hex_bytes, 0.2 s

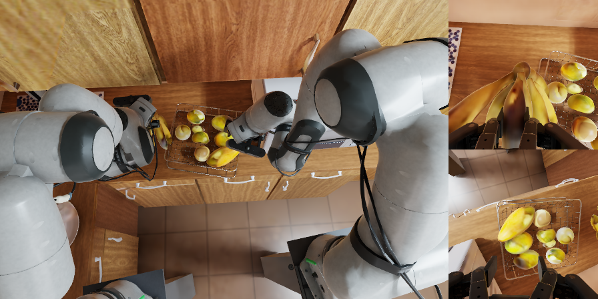R 48 986 410, -25 96 15, -93 -28 22, 61. L -297 1030 468, -3 92 38, 99 -1 11, 28. Camera 1306, 0 94 34, 100 0 0

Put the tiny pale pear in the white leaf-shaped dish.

7C28E78EC7BA7B87D25267F76B47FC800800800AE8
